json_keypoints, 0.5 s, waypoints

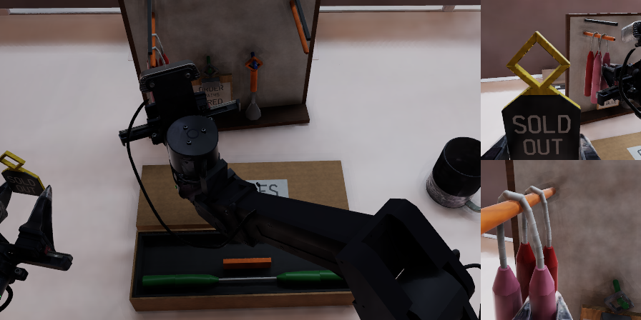R 518 120 184, 95 30 -1, 30 -95 4, 16. L 309 266 219, 99 -16 0, -16 -99 0, 44. Camera 4 -1 721, 58 2 -82, 2 -100 -1
{"right": {"points": [403.8, 84.1, 185.3, 512.8, 137.4, 183.7, 523.8, 102.6, 185.1]}, "left": {"points": [190.6, 285.3, 219.1, 303.7, 234.2, 218.7, 314.2, 296.9, 218.6]}}

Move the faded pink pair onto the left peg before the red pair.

{"right": {"points": [403.8, 84.3, 186.1, 511.0, 143.3, 184.3, 525.5, 97.2, 186.1]}, "left": {"points": [190.5, 284.9, 219.2, 307.3, 255.7, 218.9, 310.6, 275.4, 218.9]}}
